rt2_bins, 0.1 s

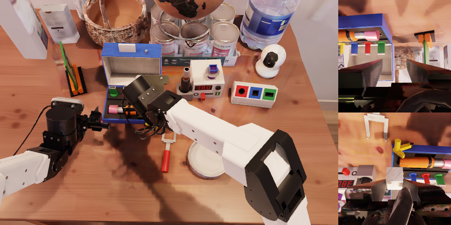R 408 39 100, 60 3 -80, -6 100 -1, 30. L 396 234 92, 86 -8 -49, 10 99 1, 41. Camera 4 -3 778, 49 1 -87, 3 -100 1

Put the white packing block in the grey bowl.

0 115 110 127 128 128 140 200 142 116 123 128 129 132 137
